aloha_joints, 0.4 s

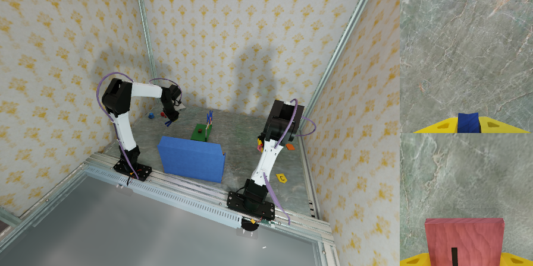R joints -12 104 66 -43 -15 52, 353 -331 48, 19 22 -96, -86 -44 -28, 39. L joints -12 95 69 -45 -8 20, 361 230 121, 36 5 -93, -51 -82 -24, 11. Camera -395 -209 710, 73 25 -64, 32 -95 0
[-0.211, 1.650, 1.211, -0.786, -0.141, 0.351, 0.11, -0.209, 1.819, 1.159, -0.754, -0.259, 0.906, 0.42]

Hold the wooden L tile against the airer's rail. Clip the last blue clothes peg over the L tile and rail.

[-0.525, 1.444, 0.990, -0.257, -0.532, -0.009, 0.06, -0.147, 1.724, 1.056, -0.506, -0.571, 0.415, 0.36]
